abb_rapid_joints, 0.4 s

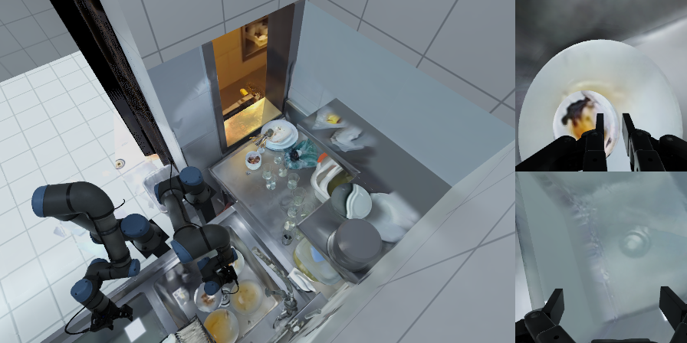R joints -132 -93 -147 -5 103 -12, 263 -515 428, 45 -10 -89, -44 -89 -12, 88. L joints -111 -159 -108 -24 119 -90, 393 29 42, -13 56 -82, 86 -34 -37, 19. Camera 755 -151 1900, -33 39 -86, 75 66 1
T_ROB_R: MoveAbsJ [-131.6,-93.1,-147.1,-5.1,103.0,-11.5], vmax, fine, tool0;
T_ROB_R: g_MoveTo 87.6;
T_ROB_L: MoveAbsJ [-110.8,-159.3,-108.4,-23.8,118.7,-89.9], vmax, fine, tool0;
T_ROB_L: g_MoveTo 19.1;

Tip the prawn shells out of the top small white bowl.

T_ROB_L: MoveAbsJ [-110.8,-156.6,-109.0,-26.0,118.7,-89.8], vmax, fine, tool0;
T_ROB_L: g_MoveTo 19.5;
